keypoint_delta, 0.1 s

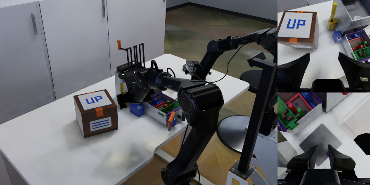R 258 688 1177, -40 91 -5, -5 3 100, 29. L -26 610 924, -26 82 52, 90 0 44, 81. Camera 762, 0 52 86, 100 0 0

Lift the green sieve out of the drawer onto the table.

R462488475507503499510504508 L500500500504500502496500498
